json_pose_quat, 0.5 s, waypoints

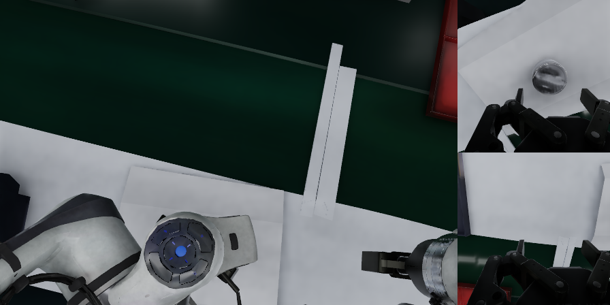R 382 -276 202, 0 0 -100, -13 99 0, 88. L 330 37 108, 0 1 -100, 36 93 1, 88. Camera 346 -15 898, 20 5 -98, 24 -97 0
{"right": {"position": [0.382, -0.276, 0.202], "rotation": [0.001, 0.066, -0.998, -0.002], "gripper": 0.088}, "left": {"position": [0.330, 0.037, 0.108], "rotation": [0.002, -0.185, -0.983, -0.006], "gripper": 0.088}}

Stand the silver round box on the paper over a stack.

{"left": {"position": [0.319, 0.041, 0.193], "rotation": [0.001, -0.192, -0.981, -0.001]}}
